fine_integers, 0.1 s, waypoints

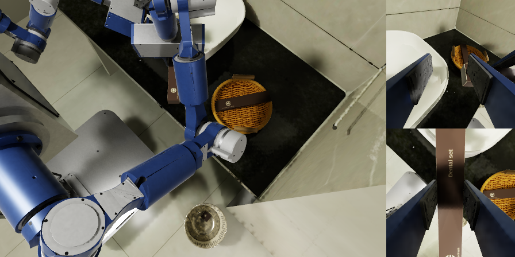R 461 -139 227, 19 18 -96, 71 -71 1, 29. L 525 -66 245, 55 -68 -49, -70 -69 17, 45. Base. Camera 216 -458 820, 23 23 -95, 71 -71 0
46116,-13894,22699,-27913,-11575,-3761,2948,52465,-6632,24506,22000,-7929,11725,4545,0,0,0

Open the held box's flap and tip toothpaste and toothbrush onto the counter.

46085,-13859,22694,-27926,-11453,-3736,0,52495,-6533,23935,22000,-7929,11725,4571,-3,-1,-4
